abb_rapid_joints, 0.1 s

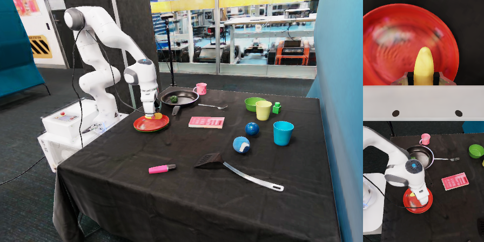R joints -10 -14 1 -158 2 146 10, 379 -60 51, 0 0 -100, -42 91 0, 29. Camera 1009 -917 558, -42 78 -47, 90 44 -9
MoveAbsJ [-9.7,-13.6,0.9,-158.1,2.4,145.7,10.2], vmax, fine, tool0;
g_MoveTo 28.8;

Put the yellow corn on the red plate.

MoveAbsJ [-9.8,-12.3,0.8,-158.3,2.3,147.4,10.1], vmax, fine, tool0;
g_MoveTo 0.0;
